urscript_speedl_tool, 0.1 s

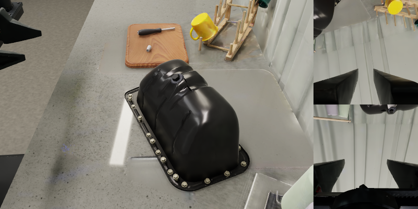R -220 247 449, 100 10 1, -2 4 100, 86. L -124 191 897, 87 42 -24, 32 -14 94, 24. Camera 545, 0 64 76, 100 0 0

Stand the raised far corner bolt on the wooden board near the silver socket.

speedl(in_tool([0.000, 0.000, 0.000, 0.00, 0.00, 0.00]), a=5) # right
rq_move(0) # right
speedl(in_tool([-0.002, -0.029, 0.259, 0.39, 0.29, 0.27]), a=5) # left
rq_move(186) # left
